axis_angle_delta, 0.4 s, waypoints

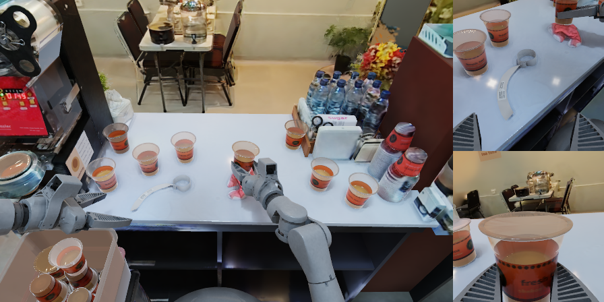R 650 -83 78, 90 30 -32, 26 -95 -15, 66. L 434 296 112, 55 -50 -67, -67 -74 0, 119. Camera -41 -8 787, 73 -2 -68, -1 -100 2

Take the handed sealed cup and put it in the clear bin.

right position: -8.6 13.7 -0.3; rotation: -0.12 -0.24 0.96 18.5; gripper: 6.2
left position: 3.3 -7.7 3.4; rotation: 0.16 0.00 -0.99 3.6; gripper: 12.0
